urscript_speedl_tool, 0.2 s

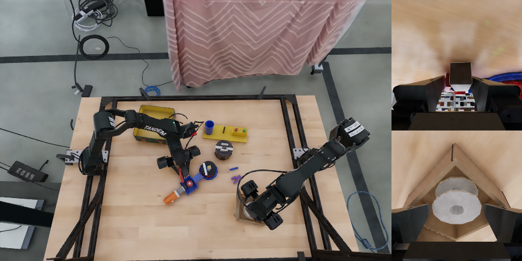R 230 984 119, -29 94 -19, 54 -1 -84, 75. L -56 1005 284, 26 69 -68, 93 0 36, 40. Camera 1019, 0 90 43, 100 0 0

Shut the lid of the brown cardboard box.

speedl(in_tool([-0.029, -0.005, -0.117, 0.01, 0.01, 0.00]), a=5) # right
rq_move(17) # right
speedl(in_tool([0.000, 0.000, 0.000, 0.00, 0.00, 0.00]), a=5) # left
rq_move(255) # left
